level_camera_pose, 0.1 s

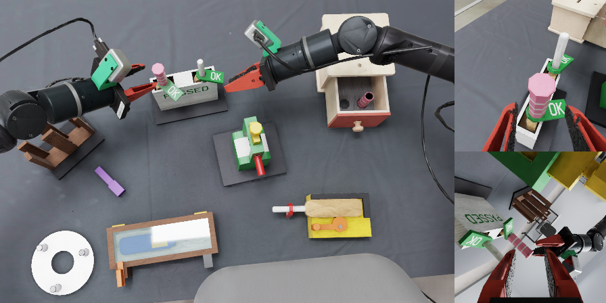R 15 704 286, -89 41 -18, -20 -73 -66, 34. L -160 715 304, 71 50 49, 57 -1 -82, 38. Camera 921, 0 98 22, 100 0 0
R504676321411541482480427434034 L460679326571550549557499418038

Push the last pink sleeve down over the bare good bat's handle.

L459674326571550549557500418038
